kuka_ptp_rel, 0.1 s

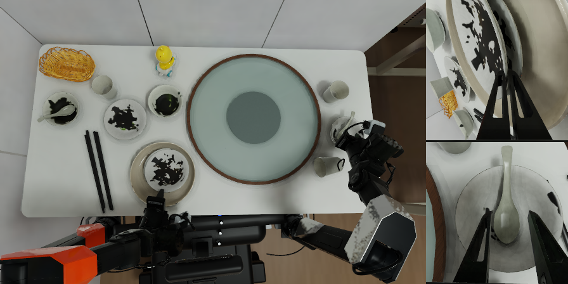R joints -27 92 -36 -14 5 -6, 311 -486 68, 69 -27 -67, -36 -93 0, 32. L joints -87 89 -33 15 45 22, 133 129 51, 75 -14 -65, -65 8 -76, 4. Camera 150 7 853, 17 -5 -98, -1 -100 5

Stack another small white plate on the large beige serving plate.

R: GRIP(31.8)
L: PTP_REL {A1 -0.06, A2 -0.04, A3 -0.09, A4 0.14, A5 0.04, A6 -0.04}
L: GRIP(0.0)
